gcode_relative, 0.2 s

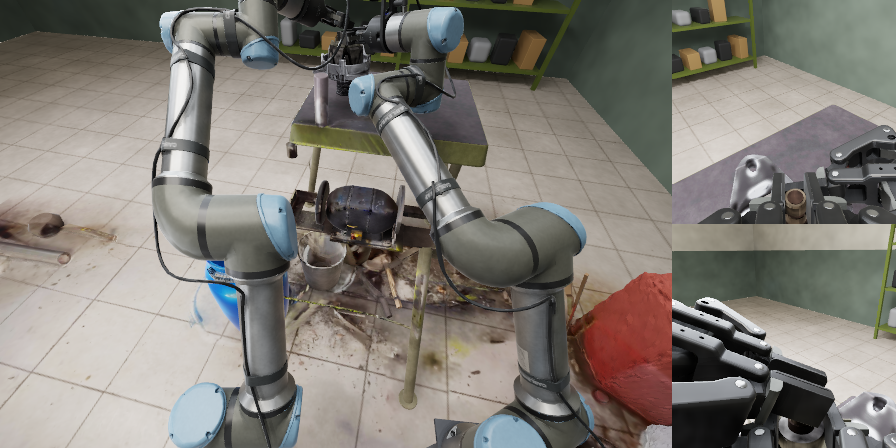R 801 89 1102, 70 68 -21, 70 -72 0, 31. L 802 88 1124, 66 -64 -39, -70 -71 1, 15. Camera -96 37 1331, 68 5 -73, 9 -100 2

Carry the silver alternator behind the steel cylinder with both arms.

T1 G91 G1 X1.1 Y1.9 Z-2.4 A0.0 B0.0 C0.0 S0.5
T2 G91 G1 X1.2 Y1.9 Z-2.2 A0.0 B0.0 C0.0 S0.2
